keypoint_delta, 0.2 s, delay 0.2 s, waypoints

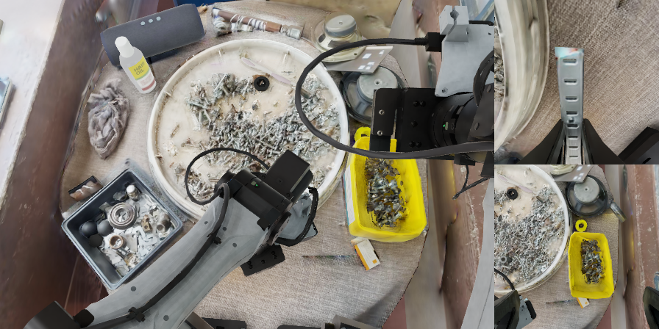R 188 401 200, 4 88 47, 100 -1 -7, 98. L -17 657 97, -4 100 -4, 37 -3 -93, 15. Camera 718, -4 93 35, 100 4 0

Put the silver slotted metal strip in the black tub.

R500500500 L496476505496500522508498493
